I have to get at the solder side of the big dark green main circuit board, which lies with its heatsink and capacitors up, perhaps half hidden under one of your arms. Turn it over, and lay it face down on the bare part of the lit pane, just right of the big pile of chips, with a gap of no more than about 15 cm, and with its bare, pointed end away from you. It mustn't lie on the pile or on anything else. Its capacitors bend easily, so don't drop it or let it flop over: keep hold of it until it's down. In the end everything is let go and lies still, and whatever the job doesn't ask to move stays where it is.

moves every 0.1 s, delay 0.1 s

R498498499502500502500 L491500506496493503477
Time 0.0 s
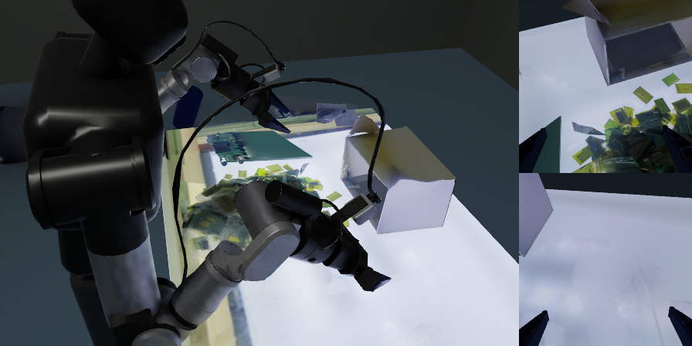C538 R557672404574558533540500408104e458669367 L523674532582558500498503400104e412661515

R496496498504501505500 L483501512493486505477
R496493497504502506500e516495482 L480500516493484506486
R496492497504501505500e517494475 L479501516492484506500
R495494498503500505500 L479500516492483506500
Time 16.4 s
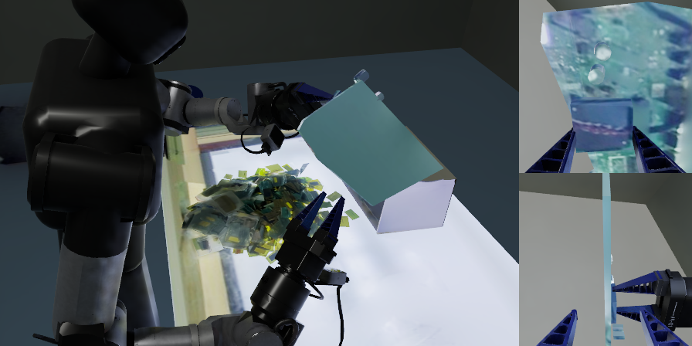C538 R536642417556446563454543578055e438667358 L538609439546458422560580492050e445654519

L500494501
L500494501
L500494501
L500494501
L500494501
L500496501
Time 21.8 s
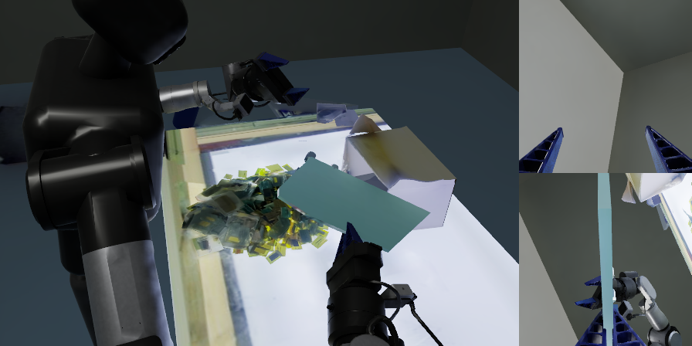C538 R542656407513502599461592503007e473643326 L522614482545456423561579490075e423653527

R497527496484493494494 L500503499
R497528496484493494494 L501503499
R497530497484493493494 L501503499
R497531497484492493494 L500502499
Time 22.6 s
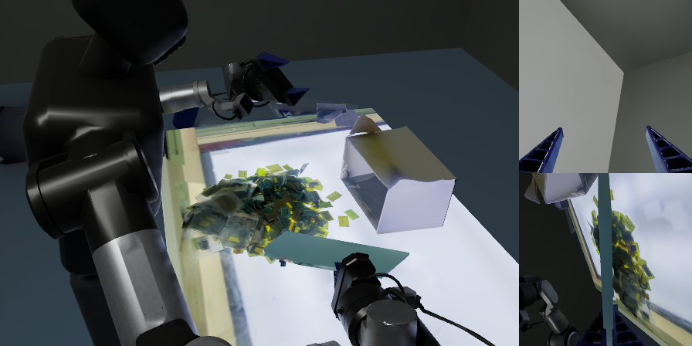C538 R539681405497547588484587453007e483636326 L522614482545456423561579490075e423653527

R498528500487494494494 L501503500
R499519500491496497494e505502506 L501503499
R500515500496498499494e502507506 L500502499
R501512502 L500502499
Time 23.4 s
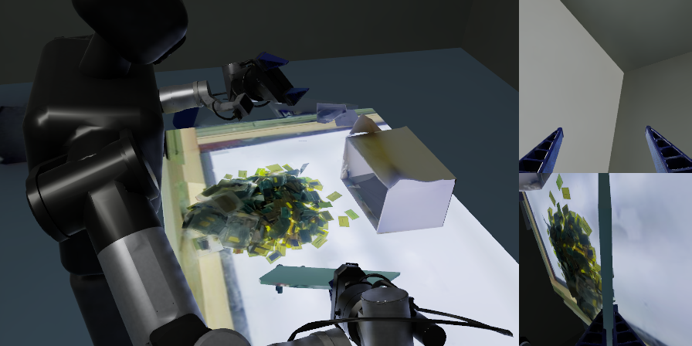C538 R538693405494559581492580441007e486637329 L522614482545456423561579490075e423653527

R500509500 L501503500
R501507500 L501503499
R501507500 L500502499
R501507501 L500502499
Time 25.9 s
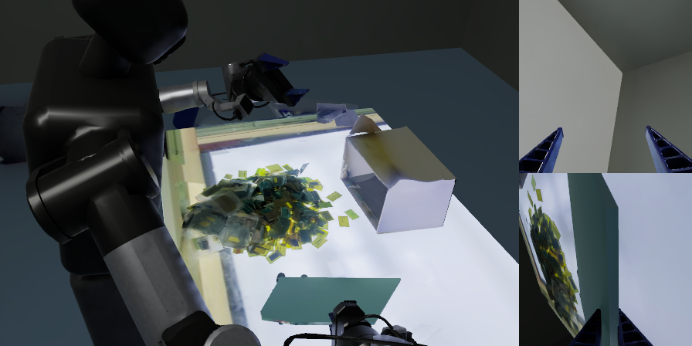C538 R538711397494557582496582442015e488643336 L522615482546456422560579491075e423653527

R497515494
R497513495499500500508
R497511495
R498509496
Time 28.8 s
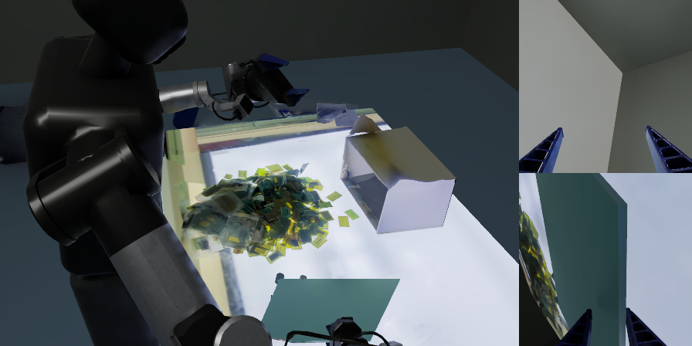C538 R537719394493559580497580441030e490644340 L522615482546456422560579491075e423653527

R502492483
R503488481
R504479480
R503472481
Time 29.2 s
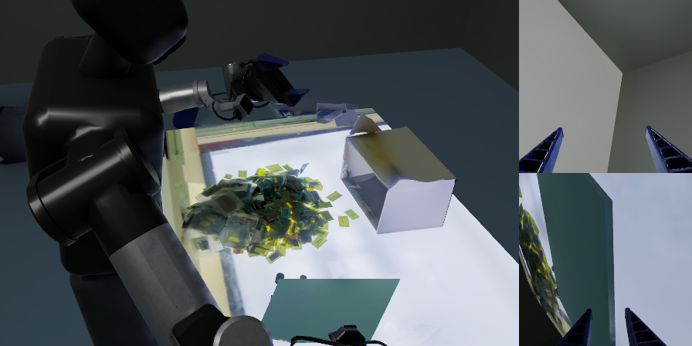C538 R538715386493559580496580440030e490641336 L522615482546456422560579491075e423653527

R502458486501500499529
R501449491501500499529
R501444496501499498539
R500444499501499499524
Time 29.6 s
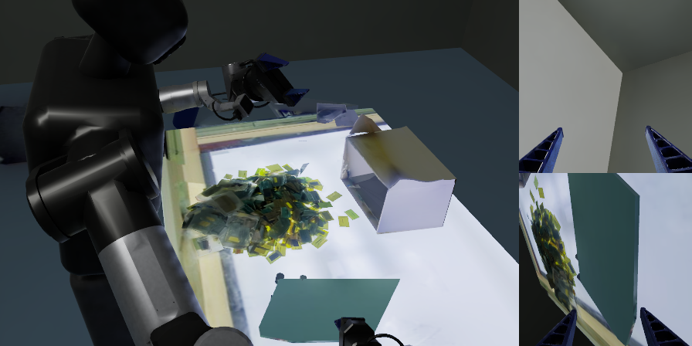C538 R538696381494559580496580441067e486635327 L522615482546456422560579491075e423653527

R500466500501499499512
R500488501
hold
R501498501e500505502
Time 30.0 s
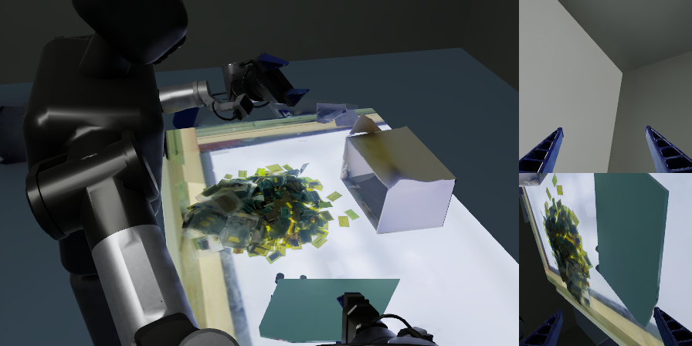C538 R538688381493559581497581441079e484630323 L522615482546456422560579491075e423653527

R502498501e500505503
R501498502
R501498501
R501498502
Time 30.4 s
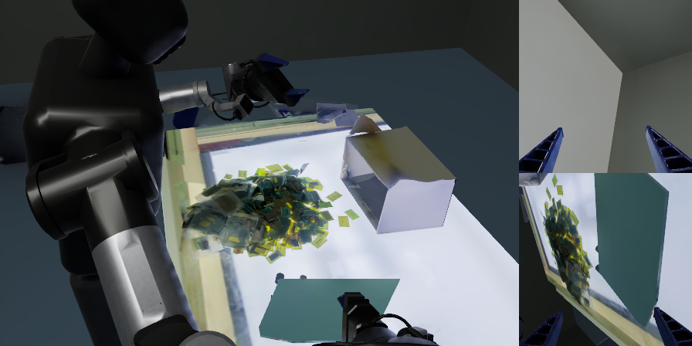C538 R538688380493559580497581441079e484631323 L522615482546456422560579491075e423653527

R501498502
R501498502
R501498502
R501498502
R501498502
R501499502
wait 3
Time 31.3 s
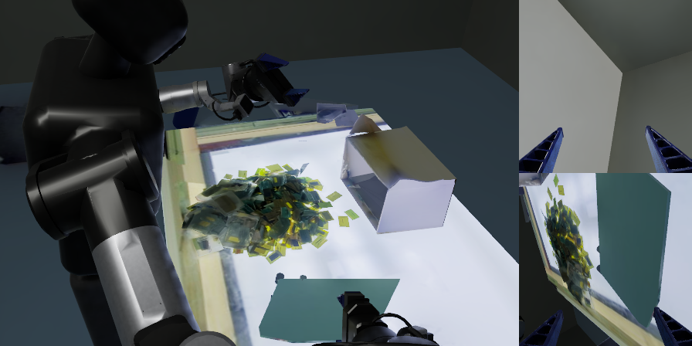C538 R538687381493559581497581441079e484631323 L522615482546456422560579491075e423653527

hold
hold
hold
hold
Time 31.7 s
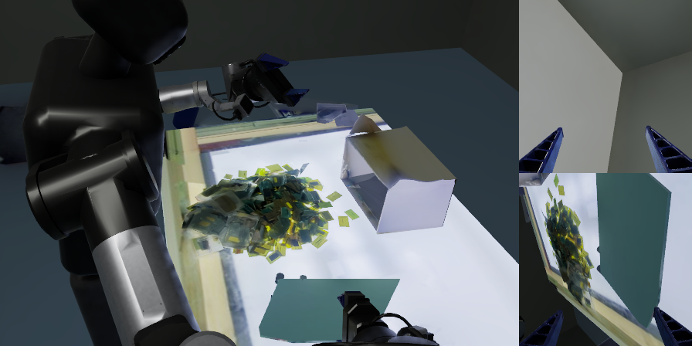C538 R538687381494558581497581441079e484631323 L522615482546456422560579491075e423653527

hold
hold
hold
hold
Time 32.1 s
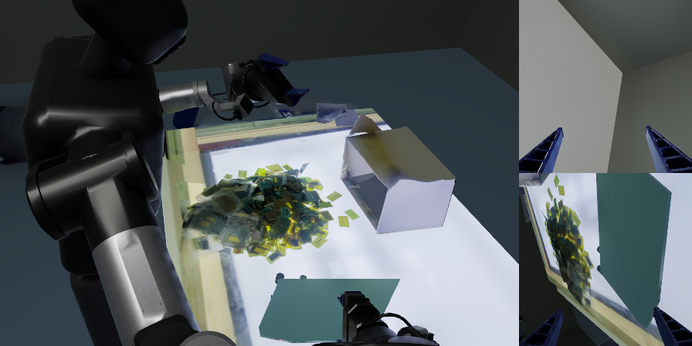C538 R538687381494558581497581441079e484631323 L522615482546456422560579491075e423653527

hold
hold
hold
hold
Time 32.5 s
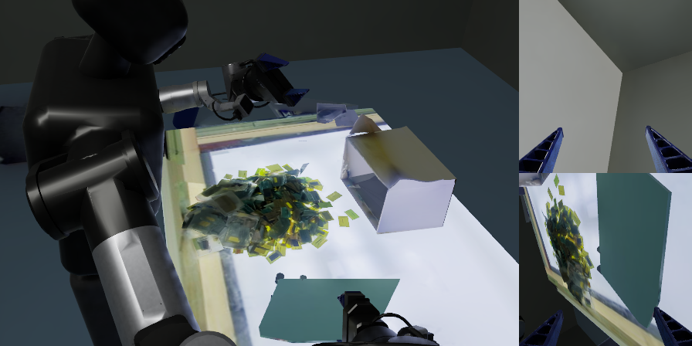C538 R538687381494558581497581441079e484631323 L522615482546456422560579491075e423653527

done
